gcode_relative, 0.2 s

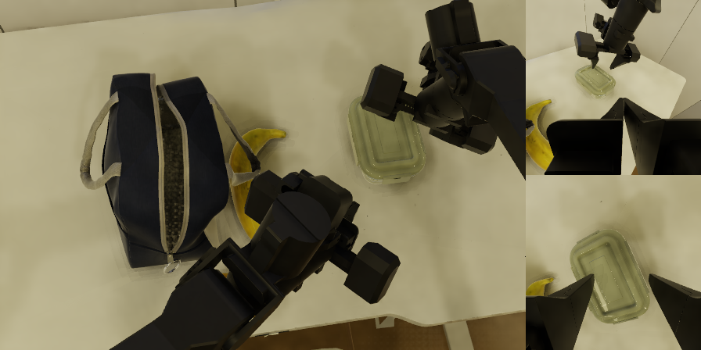R 479 -280 93, 31 9 -95, -41 -88 -22, 65. L 316 -143 202, 53 -69 -49, -74 -66 14, 0. Camera 50 1 923, 41 -6 -91, -14 -99 0

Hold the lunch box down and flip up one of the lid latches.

T1 G91 G1 X0.9 Y0.8 Z-13.7 A0.0 B0.0 C0.0 S66.1
